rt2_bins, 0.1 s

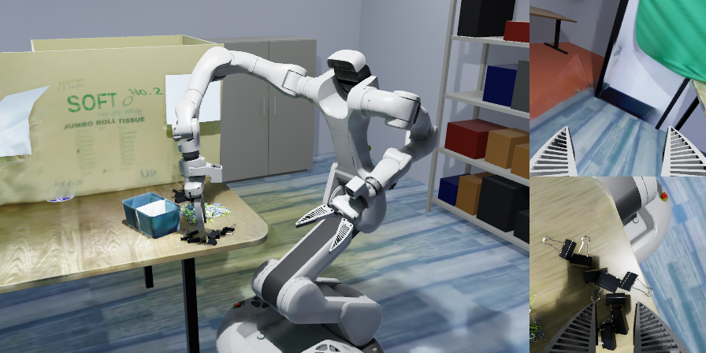R 333 -173 70, -8 6 -99, 58 81 0, 49. L 212 266 156, 93 2 -38, 14 -94 30, 119. Base. Camera 1108 1216 816, -56 -75 -34, -80 60 0

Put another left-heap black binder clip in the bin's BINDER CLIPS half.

0 129 128 126 128 127 128 149 128 128 128 128 128 128 2 128 128 128
